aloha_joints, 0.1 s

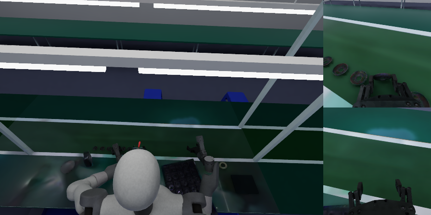R joints -6 16 23 -118 -10 54 48, 468 -323 212, 80 20 -56, 28 -96 5, 70. L joints -33 34 80 -68 -69 -30 62, 534 339 24, 82 48 -30, 50 -86 0, 39. Camera -127 -54 1246, 70 -1 -71, 2 -100 3
[-0.568, 0.586, 1.394, -1.194, -1.202, -0.520, 1.076, 0.56, -0.108, 0.278, 0.408, -2.060, -0.176, 0.939, 0.838, 1.00]

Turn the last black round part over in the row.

[-0.566, 0.582, 1.394, -1.182, -1.203, -0.524, 1.069, 0.74, -0.108, 0.278, 0.408, -2.060, -0.176, 0.939, 0.838, 1.00]
